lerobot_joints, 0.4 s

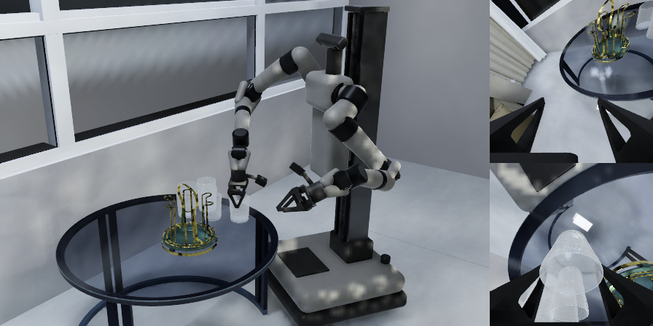R joints -50 33 -81 -101 -41 3 -68, 358 -20 78, 1 -1 -100, 43 90 0, 76. L joints 38 27 60 -134 8 9 -67, 365 417 242, 83 -30 -47, -52 -73 -44, 89. Camera 948 1706 901, -32 -88 -34, -94 34 0
{"right_j1.pos": -49.6, "right_j2.pos": 32.7, "right_j3.pos": -80.6, "right_j4.pos": -100.8, "right_j5.pos": -40.7, "right_j6.pos": 3.1, "right_j7.pos": -67.8, "right_grip.pos": 84, "left_j1.pos": 38.3, "left_j2.pos": 27.1, "left_j3.pos": 60.2, "left_j4.pos": -133.9, "left_j5.pos": 8.0, "left_j6.pos": 9.1, "left_j7.pos": -67.4, "left_grip.pos": 99}

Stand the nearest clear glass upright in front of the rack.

{"right_j1.pos": -52.2, "right_j2.pos": 28.2, "right_j3.pos": -78.9, "right_j4.pos": -102.6, "right_j5.pos": -37.8, "right_j6.pos": 6.2, "right_j7.pos": -73.0, "right_grip.pos": 38, "left_j1.pos": 38.3, "left_j2.pos": 27.1, "left_j3.pos": 60.2, "left_j4.pos": -133.9, "left_j5.pos": 8.0, "left_j6.pos": 9.1, "left_j7.pos": -67.4, "left_grip.pos": 99}
